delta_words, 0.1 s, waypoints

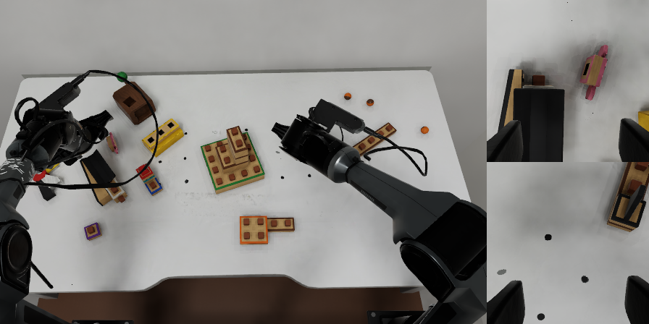R 142 707 381, 26 87 42, 83 3 -56, 57. L -359 720 401, -12 93 35, 74 -15 65, 58. Camera 850, -1 90 44, 100 1 0

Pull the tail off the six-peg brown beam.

R right 50 down 30 away 5 tipnear 1 cw 16 tipright 1 open 1 L up 2 tipaway 0 open 1
